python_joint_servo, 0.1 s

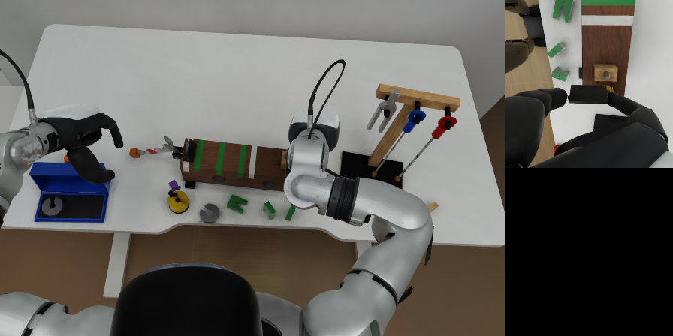R joints -59 -49 68 -21 -31 83 58, 359 -161 156, -4 1 -100, 99 -14 -4, 43, tips -10 80 195, -13 141 197, -17 98 120, -37 101 116, -58 102 120. L joints -74 84 -82 13 -20 -2 -36, 360 201 169, -7 -34 -94, 99 -15 -1, 55, tips -6 68 202, -4 138 207, 5 92 125, 26 97 121, 46 100 126. Camera -22 -13 868, 45 -7 -89, -5 -100 5
right.servo_j([-1.035, -0.861, 1.180, -0.359, -0.533, 1.445, 1.019])
right.gripper.move(0.043)
right.move_thumb(-0.010, 0.080, 0.195)
right.move_index(-0.013, 0.141, 0.197)
right.move_middle(-0.017, 0.098, 0.120)
right.move_ring(-0.037, 0.101, 0.116)
right.move_little(-0.058, 0.102, 0.120)
left.servo_j([-1.288, 1.464, -1.427, 0.219, -0.345, -0.035, -0.634])
left.gripper.move(0.055)
left.move_thumb(-0.006, 0.068, 0.202)
left.move_index(-0.004, 0.138, 0.207)
left.move_middle(0.005, 0.092, 0.125)
left.move_ring(0.026, 0.097, 0.121)
left.move_little(0.046, 0.100, 0.126)

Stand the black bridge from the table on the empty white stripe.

right.servo_j([-1.144, -0.689, 1.206, -0.156, -0.613, 1.432, 1.106])
right.gripper.move(0.028)
left.gripper.move(0.061)
